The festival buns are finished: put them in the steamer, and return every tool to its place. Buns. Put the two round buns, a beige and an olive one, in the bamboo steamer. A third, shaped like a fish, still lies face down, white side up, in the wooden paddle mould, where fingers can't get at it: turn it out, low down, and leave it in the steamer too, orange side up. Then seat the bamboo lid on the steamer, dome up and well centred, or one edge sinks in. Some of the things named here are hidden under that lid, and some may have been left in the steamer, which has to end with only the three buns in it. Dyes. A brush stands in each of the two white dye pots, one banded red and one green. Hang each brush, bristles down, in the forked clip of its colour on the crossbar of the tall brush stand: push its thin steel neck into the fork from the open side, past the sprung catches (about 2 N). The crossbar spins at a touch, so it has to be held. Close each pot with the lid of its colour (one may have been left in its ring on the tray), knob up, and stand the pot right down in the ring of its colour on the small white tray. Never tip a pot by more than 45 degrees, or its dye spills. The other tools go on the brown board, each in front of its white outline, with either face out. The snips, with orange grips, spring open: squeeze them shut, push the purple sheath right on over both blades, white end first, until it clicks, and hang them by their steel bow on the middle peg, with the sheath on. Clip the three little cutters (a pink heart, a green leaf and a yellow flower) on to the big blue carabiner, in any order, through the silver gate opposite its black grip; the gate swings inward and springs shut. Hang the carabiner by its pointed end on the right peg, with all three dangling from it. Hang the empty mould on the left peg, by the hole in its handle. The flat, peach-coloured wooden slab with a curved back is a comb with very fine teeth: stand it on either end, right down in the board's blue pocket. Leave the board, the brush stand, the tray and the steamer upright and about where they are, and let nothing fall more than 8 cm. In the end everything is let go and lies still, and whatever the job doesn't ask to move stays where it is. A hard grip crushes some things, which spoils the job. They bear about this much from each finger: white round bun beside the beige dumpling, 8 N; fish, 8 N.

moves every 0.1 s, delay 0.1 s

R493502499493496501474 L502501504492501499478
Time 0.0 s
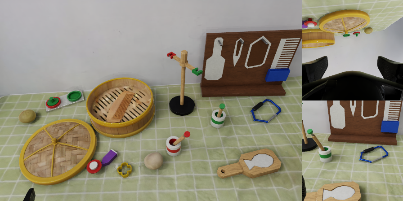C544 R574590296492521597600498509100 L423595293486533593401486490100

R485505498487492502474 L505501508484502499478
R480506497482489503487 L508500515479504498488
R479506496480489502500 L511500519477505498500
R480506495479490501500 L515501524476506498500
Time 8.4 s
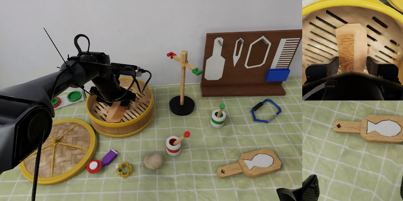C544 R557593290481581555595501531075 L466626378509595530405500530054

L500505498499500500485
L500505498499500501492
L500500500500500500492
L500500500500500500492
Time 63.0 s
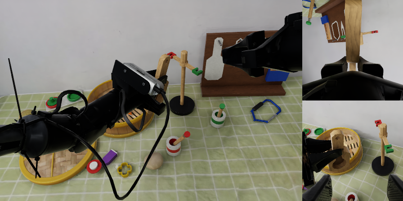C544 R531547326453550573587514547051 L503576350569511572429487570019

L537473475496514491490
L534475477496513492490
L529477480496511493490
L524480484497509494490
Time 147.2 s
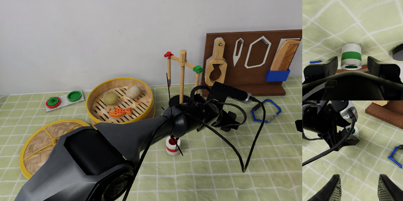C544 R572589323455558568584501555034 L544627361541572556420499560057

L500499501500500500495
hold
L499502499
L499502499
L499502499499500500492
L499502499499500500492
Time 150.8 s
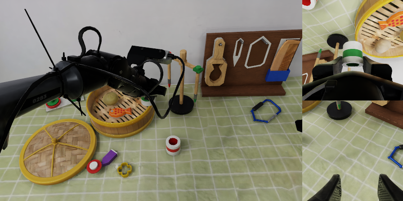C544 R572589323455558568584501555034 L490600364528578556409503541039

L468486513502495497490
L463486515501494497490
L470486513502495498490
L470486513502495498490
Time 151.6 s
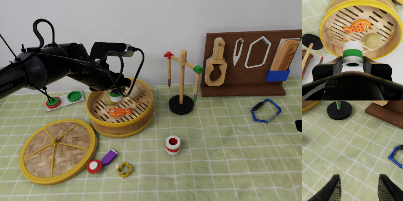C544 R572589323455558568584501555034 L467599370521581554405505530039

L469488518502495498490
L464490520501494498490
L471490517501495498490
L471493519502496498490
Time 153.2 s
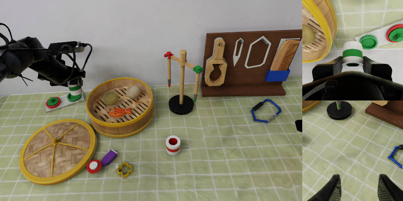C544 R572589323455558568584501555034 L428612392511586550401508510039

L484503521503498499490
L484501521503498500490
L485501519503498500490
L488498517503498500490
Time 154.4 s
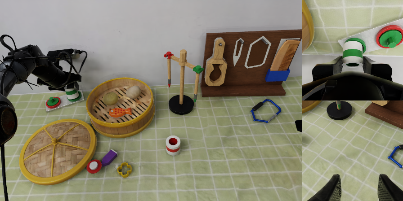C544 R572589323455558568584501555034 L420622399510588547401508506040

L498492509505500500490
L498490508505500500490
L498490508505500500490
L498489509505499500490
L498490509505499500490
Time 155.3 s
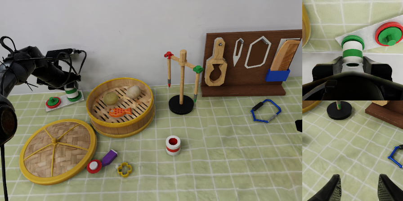C544 R572589323455558568584501555034 L419622400510586550400508505040

L501496501
L501497500
L501497500
L501497500
hold
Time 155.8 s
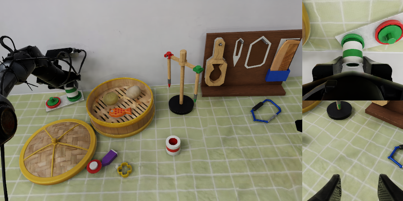C544 R572589323455558568584501555034 L419621401510586551400508506040

hold
hold
hold
hold
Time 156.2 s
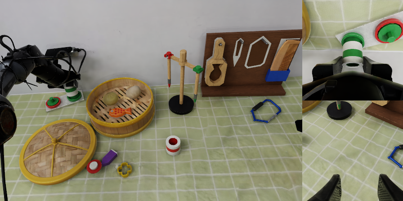C544 R572589323455558568584501555034 L419621401509585551400508506040

hold
L501503500
L500506501
L500508501
L500509502
L500511502
L500513502
L500512503502500500490
L499510505505500501490
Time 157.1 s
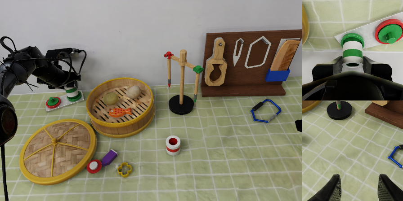C544 R572589323455558568584501555034 L419622401509585551400508506040

L499509503507500502490
L500507501508500503490
L500504500509500503490
L500505499509500503490
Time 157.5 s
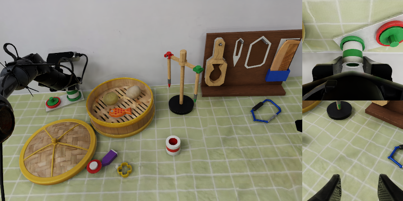C544 R572589323455558568584501555034 L419624402508581558400505506040

L500505499508500502490
L500506499508500503490
L500507499508500503490
L500507498508500503490
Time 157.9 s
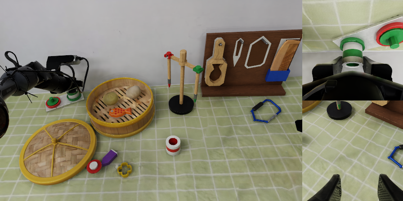C544 R572589323455558568584501555034 L419624402506575565400502507040

L500507498505500502490
L500507498
L500506498
L500507498
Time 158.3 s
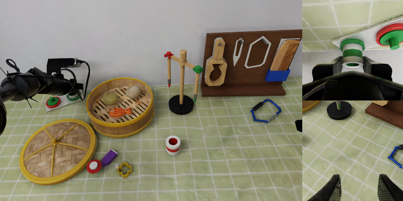C544 R572589323455558568584501555034 L419624401505571570400500507040

L500507498
L500506498
L500506498
L500506498
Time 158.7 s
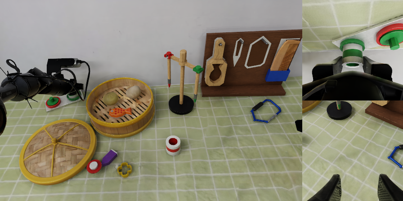C544 R572589323455558568584501555034 L419624402504571570400500507040

L500506498
L500505498
L501505498
L501505499
L501505499
L500505499
L500504499
L500504499
L500504499
L500504499
L500503499
L501503499
L501503499
L501503499
L500503499
L500503499
L500503499
L501502499499500500514
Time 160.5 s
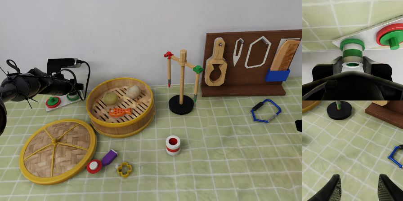C544 R572589323455558568584501555034 L419624402504571571400499507040

L501502499499500500513
L500501499499500500509
L500490502
L500485504503499499500
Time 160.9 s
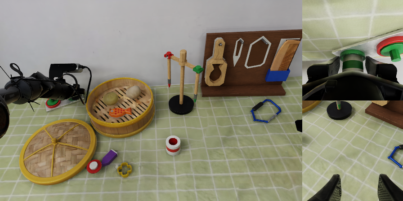C544 R572589323455558568584501555034 L419629400504574568400499507051

L500485504503499500500
L499474499503499500500
L499464493
L487457485500502501492
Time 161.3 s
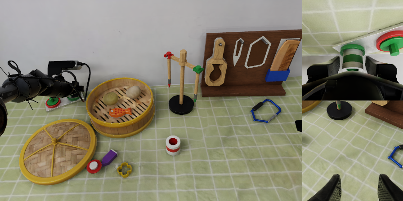C544 R572589323455558568584501555034 L419625400504572569400500506051

L475456480497503502492
L464473480495504502488
L462489484494505502492
L467499489494505502500
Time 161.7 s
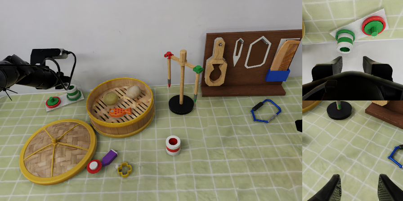C544 R572589323455558568584501555034 L412613395505574567400499509039

L475501492495505500500
L484504495496503500500
L487508496496503499500
L490509498497502499500
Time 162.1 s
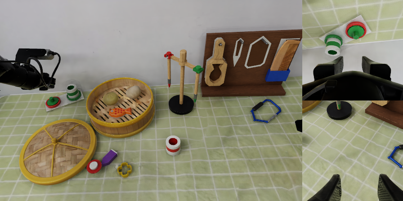C544 R572589323455558568584501555034 L404611392507578563401498514037

L490510498497502499500
L490509498497501499500
L491508498498501499500
L491508498498501499500
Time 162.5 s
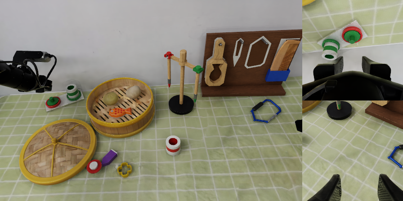C544 R572589323455558568584501555034 L402613391509580560401500516037

L491508499498502500500
L493506500
L496504500
L498504500
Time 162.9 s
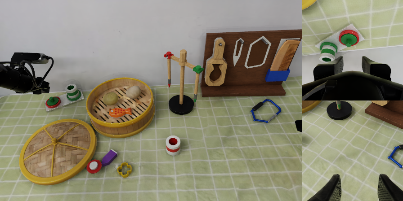C544 R572589323455558568584501555034 L400615390510581558401500517037

L498503501
L498503501
L498503501
L498503500
L499502500
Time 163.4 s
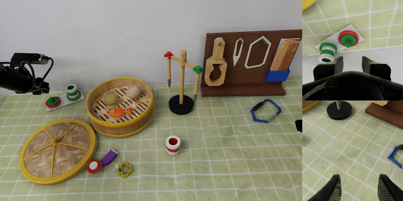C544 R572589323455558568584501555034 L399615390510581558402500517037

hold
hold
hold
L503510502
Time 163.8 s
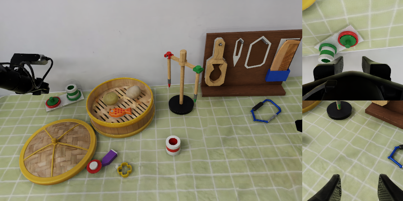C544 R572589323455558568584501555034 L399615390510581558402500517037

L506518504
L506518504
L506519504
L507516504
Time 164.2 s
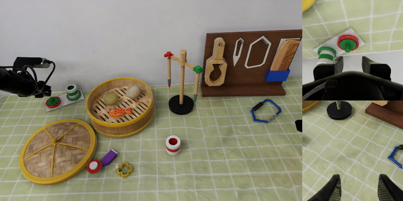C544 R572589323455558568584501555034 L399620391511581558401501517037

L506515504
L505514504
L504510503
L503508503
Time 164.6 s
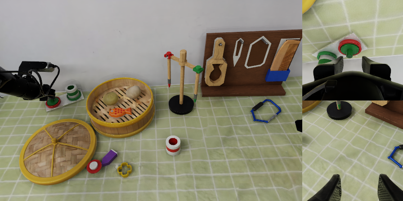C544 R572589323455558568584501555034 L401624392511581558401501517037

L503508503
L503509504
L503509504
L502507504
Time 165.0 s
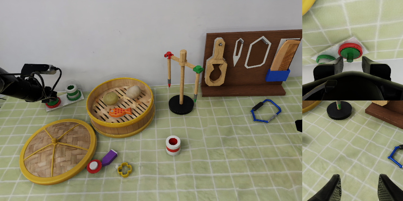C544 R572589323455558568584501555034 L401626392511581557401501517037

L502503504
L501500504
L501498504
L502498504
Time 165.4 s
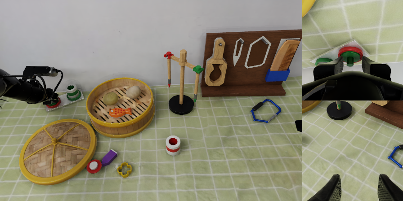C544 R572589323455558568584501555034 L401629392511582557401501517037

L502498503501500501492
L502498503501500501492
L501498503501500501489
L500499502501500501492
hold
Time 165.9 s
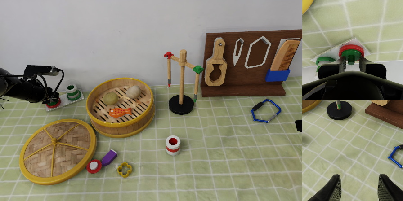C544 R572589323455558568584501555034 L402628393511581557402501517026

hold
hold
hold
L500501499500500500492
L500500499500500500492
